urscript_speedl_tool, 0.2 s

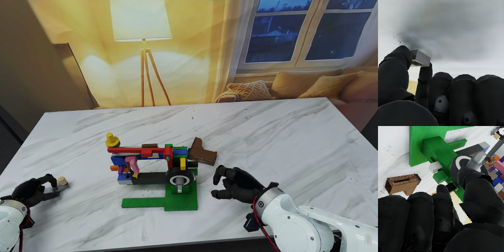R 65 522 291, -94 33 13, -20 -17 -97, 25, tips 15 -127 202, 26 -146 198, -1 -111 118, 8 -116 107, 22 -114 97. L -504 687 377, 56 70 44, -63 2 78, 22, tips -11 141 197, -2 160 189, -10 125 107, -2 127 93, 8 125 80. Camera 704, -1 70 72, 100 2 0

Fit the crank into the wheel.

speedl(in_tool([0.000, 0.000, 0.000, 0.00, 0.00, 0.00]), a=5) # right
rq_move(181) # right
set_thumb([0.000, 0.000, 0.000]) # right
set_index([0.000, 0.000, 0.000]) # right
set_middle([0.000, 0.000, 0.000]) # right
set_ring([0.000, 0.000, 0.000]) # right
set_little([0.000, 0.000, 0.000]) # right
speedl(in_tool([-0.120, -0.042, -0.072, 0.00, 0.11, 0.24]), a=5) # left
rq_move(255) # left
set_thumb([0.000, 0.000, 0.000]) # left
set_index([0.000, 0.000, 0.000]) # left
set_middle([0.000, 0.000, 0.000]) # left
set_ring([0.000, 0.000, 0.000]) # left
set_little([0.000, 0.000, 0.000]) # left
